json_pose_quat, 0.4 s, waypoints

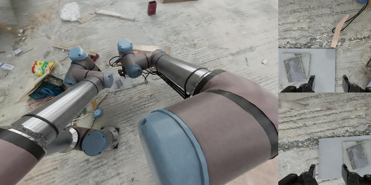R 464 117 86, -1 7 -100, -16 98 7, 55. L 414 309 84, 1 -6 -100, -24 97 -6, 55. Camera 95 12 737, 34 2 -94, 3 -100 -1
{"right": {"position": [0.464, 0.117, 0.086], "rotation": [0.000, 0.083, -0.996, -0.033], "gripper": 0.055}, "left": {"position": [0.414, 0.309, 0.084], "rotation": [0.004, -0.120, 0.992, -0.030], "gripper": 0.055}}

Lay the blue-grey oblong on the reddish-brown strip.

{"right": {"position": [0.463, 0.119, 0.022], "rotation": [0.001, 0.083, -0.996, -0.033]}, "left": {"position": [0.417, 0.304, 0.023]}}
